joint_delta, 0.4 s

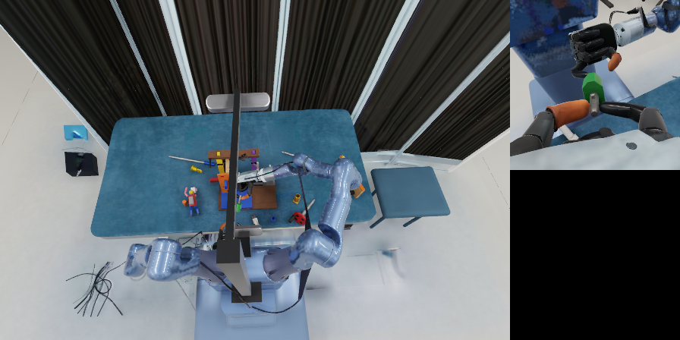R joints 66 -72 23 -79 14 -36 -64, 283 23 200, -81 28 -51, 40 91 -13, 9, tips 4 104 103, -8 115 131, -13 79 74, -29 85 66, -47 88 59. L joints -11 -111 -1 -54 159 84 118, 192 62 144, 97 -20 16, -19 -98 -5, 37, tips -1 99 116, 14 134 135, 23 76 91, 36 82 75, 55 87 71. Camera -157 -29 1265, 47 -2 -88, -5 -100 -1

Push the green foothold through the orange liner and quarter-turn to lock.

R516412476666485360549491i500500500r500500500l500500500 L455483483511497489513508t500500500i500500500
